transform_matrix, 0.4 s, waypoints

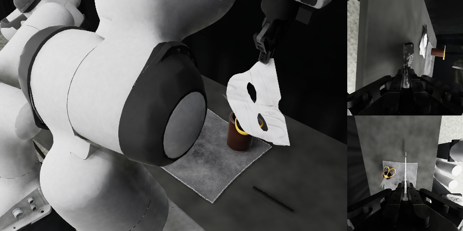R 431 -180 457, 0 9 -100, -100 0 0, 5. L 475 557 47, 17 -85 -49, 11 -48 87, 7. Camera -252 -496 941, 56 48 -68, 65 -76 0
right matrix: 0.000 -1.000 -0.004 0.431 -0.996 -0.001 0.087 -0.180 -0.087 0.004 -0.996 0.457; gripper: 0.005
left matrix: 0.979 0.112 0.169 0.475 0.202 -0.480 -0.854 0.557 -0.015 0.870 -0.493 0.047; gripper: 0.007

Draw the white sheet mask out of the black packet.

right matrix: 0.001 -1.000 -0.004 0.430 -0.996 -0.001 0.087 -0.180 -0.087 0.004 -0.996 0.457; gripper: 0.000
left matrix: 0.979 0.112 0.172 0.477 0.205 -0.481 -0.852 0.558 -0.013 0.869 -0.494 0.048; gripper: 0.000
